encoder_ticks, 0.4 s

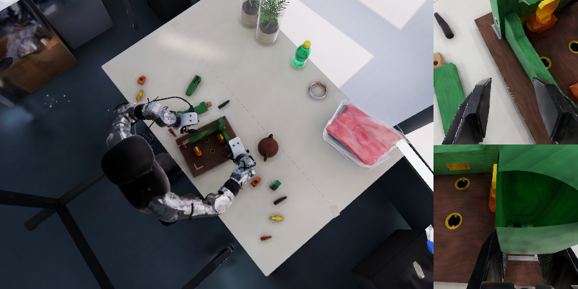R joints -50 -34 40 40 22 6 64, 346 -57 30, 14 78 -61, 98 -19 -1, 26. L joints -26 47 -16 -34 -77 74 28, 279 89 66, 60 -38 -71, -58 -81 -6, 43. Camera 107 -282 1257, 15 21 -97, 79 -61 -1
1476,1661,2507,2509,2295,2112,2775,26,1752,2578,1871,1666,1174,2889,2364,43

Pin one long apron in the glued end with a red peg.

1476,1661,2507,2509,2295,2112,2775,0,2034,3027,1963,1647,1517,2500,1634,43
